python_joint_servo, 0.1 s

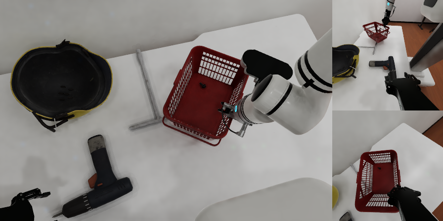R joints 110 84 -29 107 63 -28 -10, 327 -161 147, 29 -8 -95, -63 -77 -13, 2. L joints -7 -60 125 65 -130 -70 118, 220 323 159, 8 -61 -79, -99 -13 0, 62. Camera 123 71 821, 36 -10 -93, -27 -96 0
right.servo_j([1.915, 1.463, -0.512, 1.859, 1.096, -0.488, -0.181])
right.gripper.move(0.002)
left.servo_j([-0.119, -1.051, 2.175, 1.136, -2.275, -1.222, 2.059])
left.gripper.move(0.062)

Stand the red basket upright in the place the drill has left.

right.servo_j([1.965, 1.586, -0.345, 1.975, 1.131, -0.715, 0.111])
right.gripper.move(0.000)
